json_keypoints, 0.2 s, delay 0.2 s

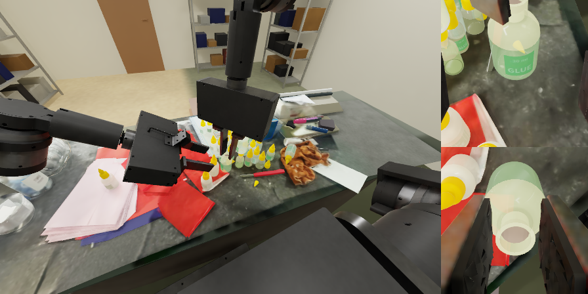R 371 -158 183, -8 11 -99, -84 -54 0, 17. L 379 -99 178, -15 -82 -55, -98 19 -1, 51. Base. Head -25 45. Camera 142 -32 460, 64 -30 -71, -42 -91 0
{"right": {"points": [380.1, -171.6, 302.0, 386.3, -148.5, 183.0, 355.6, -168.4, 183.1]}, "left": {"points": [397.2, -0.7, 244.4, 344.0, -92.4, 178.0, 413.7, -105.8, 178.6]}, "base": [0.0, 0.0, 0.000], "head": [-0.435, 0.783]}

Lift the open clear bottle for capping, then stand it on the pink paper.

{"right": {"points": [380.2, -171.6, 302.0, 383.9, -150.1, 183.0, 358.0, -166.9, 183.1]}, "left": {"points": [390.6, -28.8, 219.3, 339.6, -121.2, 153.0, 405.1, -133.5, 153.3]}, "base": [0.0, 0.0, 0.001]}
